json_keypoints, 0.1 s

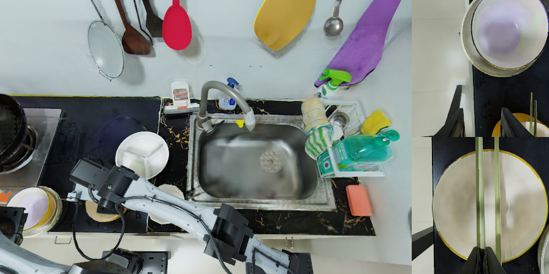R 181 290 309, -1 42 -91, 100 0 -1, 6. L 93 481 380, 11 29 -95, 99 -3 10, 31. Camera 63 14 1003, 43 -1 -90, 1 -100 1
{"right": {"points": [181.3, 239.2, 417.9, 167.7, 289.6, 309.1, 193.4, 289.5, 308.9]}, "left": {"points": [80.1, 446.4, 494.2, 117.9, 480.6, 382.7, 67.5, 482.0, 377.5]}}

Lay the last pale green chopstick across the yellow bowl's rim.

{"right": {"points": [181.3, 237.3, 409.6, 170.3, 287.8, 300.8, 190.3, 287.7, 300.6]}, "left": {"points": [80.1, 446.3, 494.3, 118.2, 480.6, 382.8, 67.2, 482.0, 377.6]}}
